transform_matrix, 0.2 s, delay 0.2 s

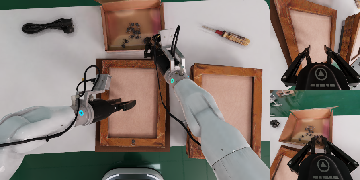R 704 -79 48, 69 25 -68, 21 -97 -15, 23. L 459 16 50, 15 -50 -86, -9 -87 49, 60. Camera 447 -6 856, 7 -1 -100, 0 -100 1
right matrix: 0.694 0.208 0.689 0.704 0.037 -0.966 0.255 -0.079 0.719 -0.152 -0.679 0.048; gripper: 0.023
left matrix: 0.985 -0.085 0.152 0.459 0.001 -0.869 -0.495 0.016 0.174 0.488 -0.855 0.050; gripper: 0.060

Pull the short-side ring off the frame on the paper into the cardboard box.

right matrix: 0.694 0.217 0.687 0.706 0.037 -0.963 0.267 -0.072 0.719 -0.160 -0.676 0.050; gripper: 0.036
left matrix: 0.985 -0.086 0.147 0.456 -0.003 -0.872 -0.489 0.018 0.170 0.482 -0.860 0.046
